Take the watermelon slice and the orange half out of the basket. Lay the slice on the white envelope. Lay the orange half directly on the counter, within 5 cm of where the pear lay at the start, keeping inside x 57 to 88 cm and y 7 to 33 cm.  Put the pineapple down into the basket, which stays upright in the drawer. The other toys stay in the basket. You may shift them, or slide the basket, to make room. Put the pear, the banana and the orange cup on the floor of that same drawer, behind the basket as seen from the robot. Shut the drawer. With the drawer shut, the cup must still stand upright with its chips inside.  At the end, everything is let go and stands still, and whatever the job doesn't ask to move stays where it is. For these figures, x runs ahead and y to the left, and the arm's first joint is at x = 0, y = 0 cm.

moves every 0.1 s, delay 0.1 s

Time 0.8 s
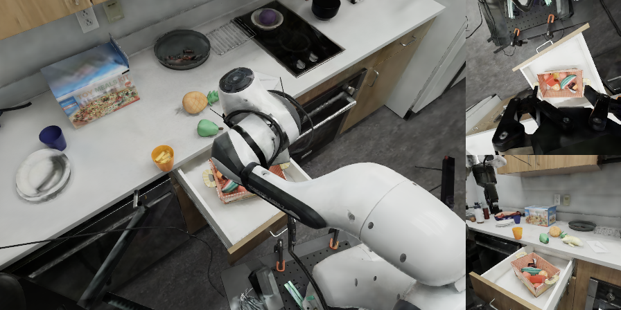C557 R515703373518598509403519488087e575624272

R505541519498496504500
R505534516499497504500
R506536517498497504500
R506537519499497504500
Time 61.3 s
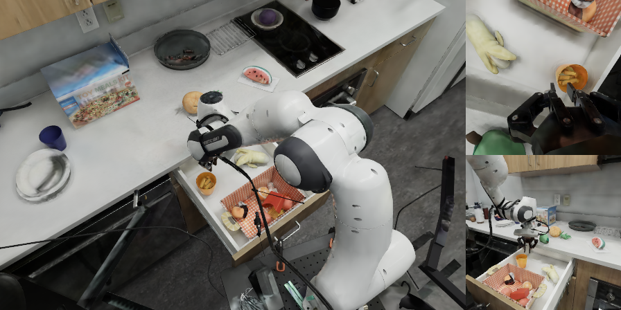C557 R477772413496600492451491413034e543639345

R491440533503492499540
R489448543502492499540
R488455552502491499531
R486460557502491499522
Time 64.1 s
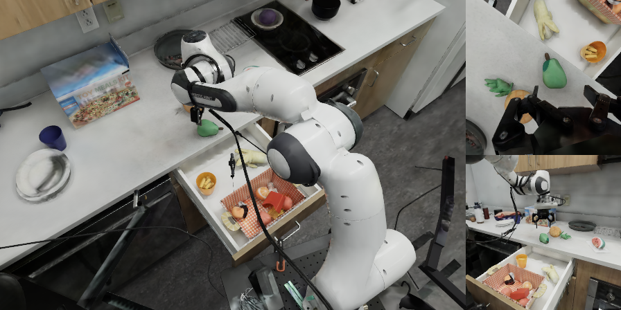C557 R471741446500600500467500405087e540647352

R501500497
R501500498
R501500497
R501500498
R501500498
R501500498
R501500498
R501500498
R501499498
R501499498
R501499499
hold
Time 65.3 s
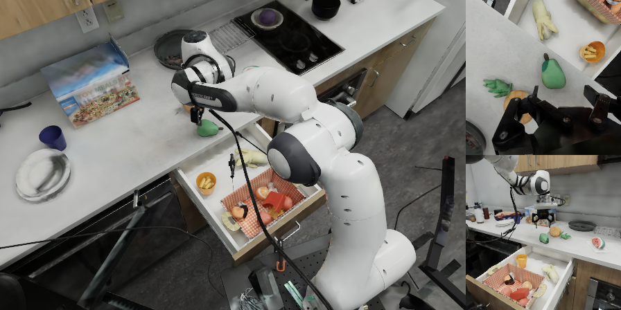C557 R471742445500600500467500406087e540646352

hold
hold
hold
hold
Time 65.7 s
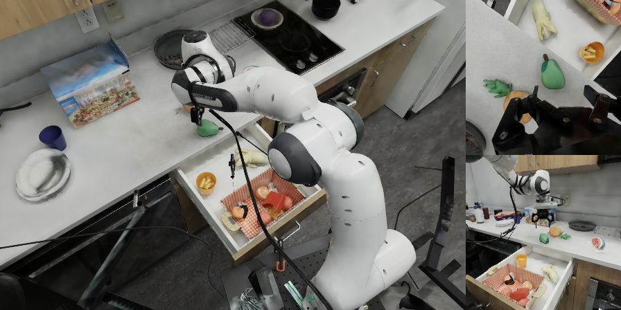C557 R471741445500600499467499406087e541646352

R500511503500501500500
R499521505
R499531507500503500500
R497537510501503500500
R496533511501503501500
R496530511502503501500
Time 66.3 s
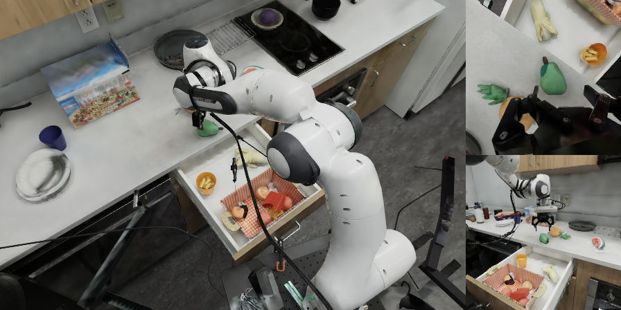C557 R472748444501600498467498406087e540648353

R496525510502503500500
R496522509502503500500
R496516508502503500500
R496515508502502500500
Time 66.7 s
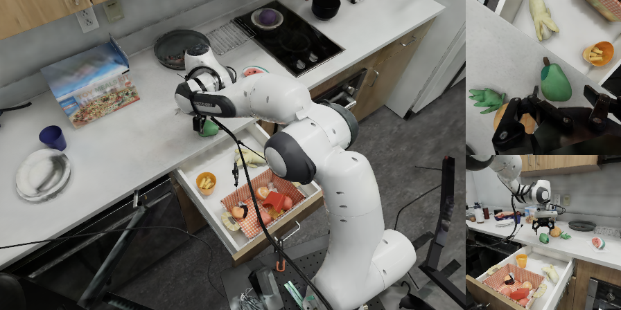C557 R472754445500600498466498406087e539650355

R497514508502502500500
R497515508502502500500
R497516508502502500500
R497516508502502500500
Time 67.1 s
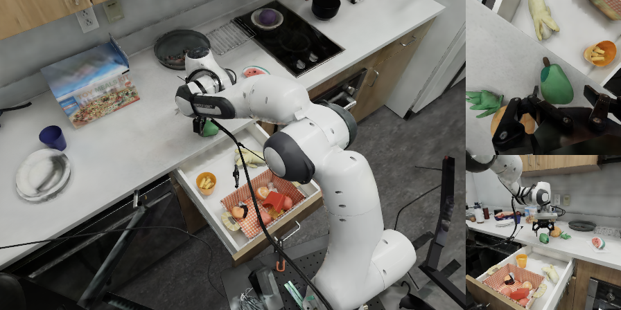C557 R472757445500600498466498406087e539651355

R497515509502502500500
R497512509502502500460
R497509509502502500460
R497507509503502500460
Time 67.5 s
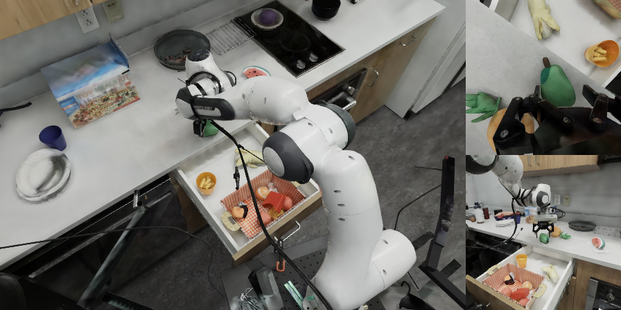C557 R471759445500600497466498406079e539652356

R497506509503502500460
R498506507502502499460
R499505505501501499460
R499504504501500499460
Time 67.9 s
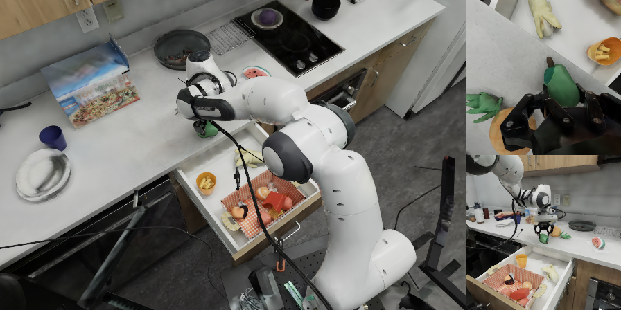C557 R471760446499600499464499407056e538652356

R498503503501500499460
R498503503
R499502502
R500502502
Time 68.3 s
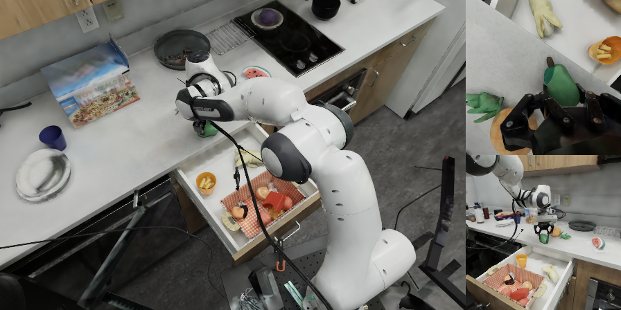C557 R471760447500600500464499407056e538653356

R501502501
R501502500
R501502499
R502502499
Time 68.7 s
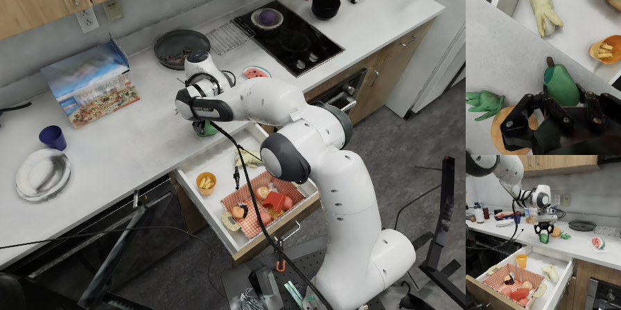C557 R470760447500600500464500407056e538653356

R502502499
R502502499
R502502498
R502502498
R502502498
R506490492499498500490
R511478486500497500490
R520475475500495500490
R529474463499493500490
R537474454499492500490
R533477459499493500490
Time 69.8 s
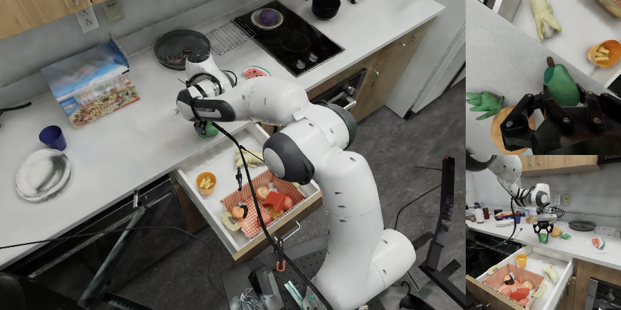C557 R473758444500600500466500406056e539649354

R535483456500493501490
R535489453500493501490
R538493448500492501490
R533493455499493501490
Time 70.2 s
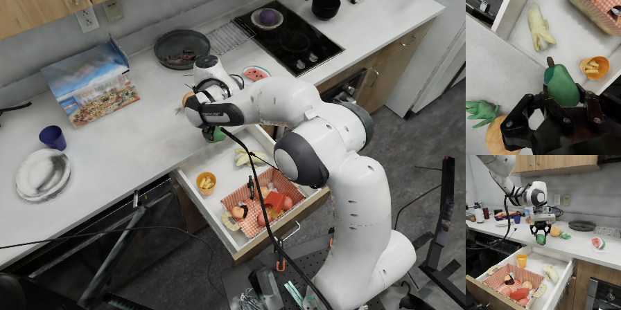C557 R480756436501600500470501405056e544641348

R531500457500493502490
R530507459500493502490
R529512460500493502490
R525521466500494502490
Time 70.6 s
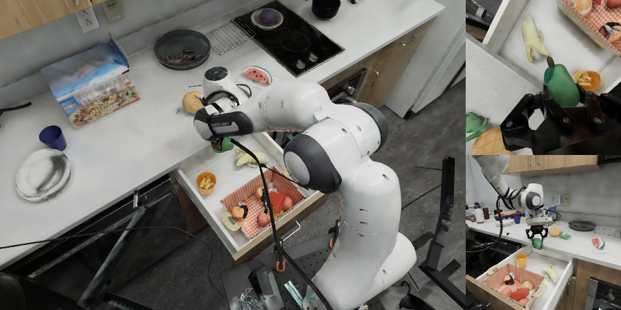C557 R487760427501600500474501403056e547636343

R520527472500496502490
R516523478500496502490
R511528485500497501490
R508532490500497501490
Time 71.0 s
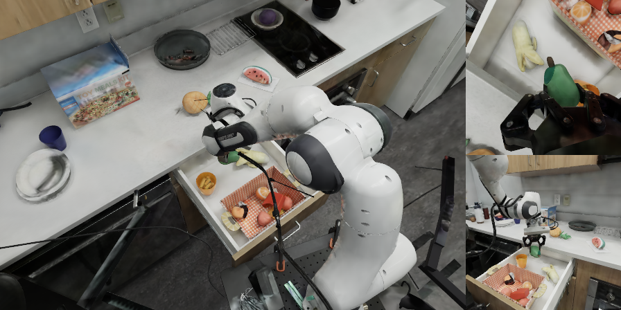C557 R492770421501600500476500403056e548636343

R506530494500497501490
R505534496
R505536498
R505531499
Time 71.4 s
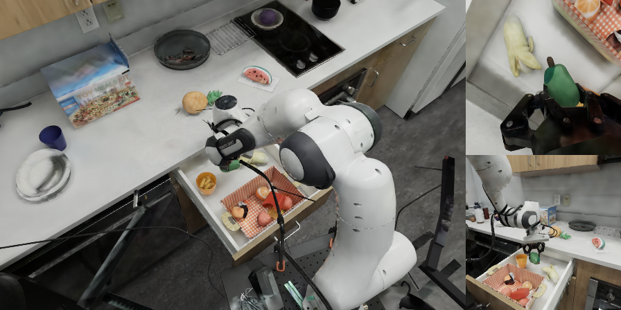C557 R493781420501600500477500403056e545640347

R504528500
R503522501
R502517502
R501513503
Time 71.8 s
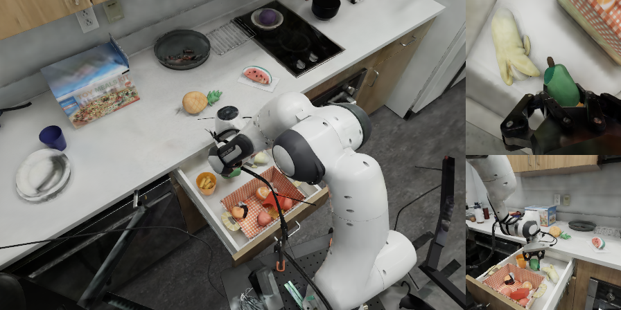C557 R494792419500600500478500403056e543645352

R500507503
R500504503
R500502503
R500502502
